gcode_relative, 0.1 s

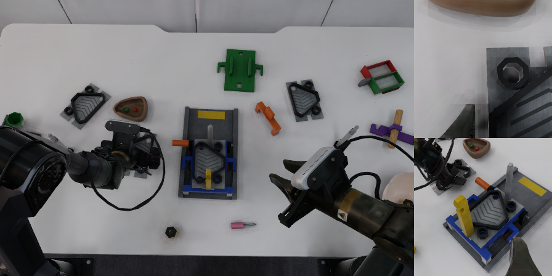R 179 -144 252, 57 58 -58, 68 -73 -6, 33. L 317 185 20, 56 -10 -82, -17 -99 1, 99. Camera -1 1 858, 38 0 -92, -1 -100 0

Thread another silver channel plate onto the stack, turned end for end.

T1 G91 G1 X0.0 Y0.0 Z0.0 A0.0 B0.0 C0.0 S32.5
T2 G91 G1 X1.8 Y-0.5 Z1.0 A-0.1 B-0.1 C0.1 S98.4
